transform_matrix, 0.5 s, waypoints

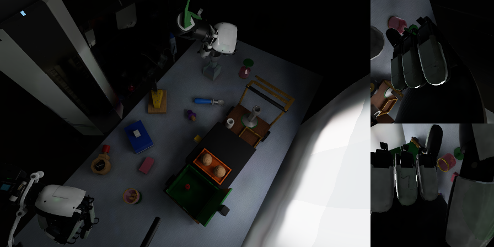R 394 -327 150, 25 -25 -94, -70 -71 0, 35, tips 39 97 68, 40 39 74, 23 74 8, 39 72 -5, 53 72 -17. L 307 409 127, 1 -1 -100, 72 70 0, 64, tips 27 -116 74, 29 -27 78, 19 -74 9, 32 -73 -5, 47 -73 -20. Camera 578 -108 717, -26 32 -91, 77 63 0
right matrix: 0.665 -0.704 0.247 0.394 -0.660 -0.710 -0.246 -0.327 0.349 0.000 -0.937 0.150; gripper: 0.035; thumb: 0.039 0.097 0.068; index: 0.040 0.039 0.074; middle: 0.023 0.074 0.008; ring: 0.039 0.072 -0.005; little: 0.053 0.072 -0.017
left matrix: -0.697 0.717 0.006 0.307 0.717 0.697 -0.007 0.409 -0.009 0.000 -1.000 0.127; gripper: 0.064; thumb: 0.027 -0.116 0.074; index: 0.029 -0.027 0.078; middle: 0.019 -0.074 0.009; ring: 0.032 -0.073 -0.005; little: 0.047 -0.073 -0.020

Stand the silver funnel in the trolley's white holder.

right matrix: 0.665 -0.705 0.248 0.394 -0.661 -0.710 -0.245 -0.327 0.348 -0.001 -0.937 0.150; gripper: 0.040; index: 0.040 0.039 0.073
left matrix: -0.696 0.718 0.001 0.307 0.718 0.696 -0.003 0.409 -0.004 -0.001 -1.000 0.125; gripper: 0.000; thumb: 0.029 -0.107 0.073; index: 0.030 -0.038 0.076
